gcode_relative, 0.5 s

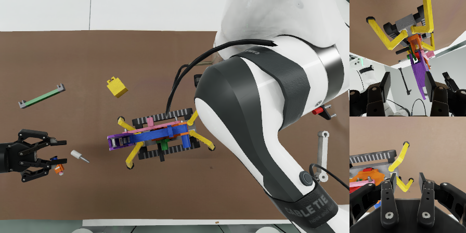R 587 -119 265, -11 -3 -99, 6 -100 3, 44. L 421 318 227, 7 -87 -50, 95 -11 31, 53. Camera 462 0 748, 11 0 -99, 0 -100 0

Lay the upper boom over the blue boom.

T1 G91 G1 X-2.2 Y-60.5 Z-2.2 A0.4 B1.0 C-1.2 S44.2
T2 G91 G1 X-2.0 Y20.7 Z8.5 A9.0 B-3.3 C-4.2 S52.5
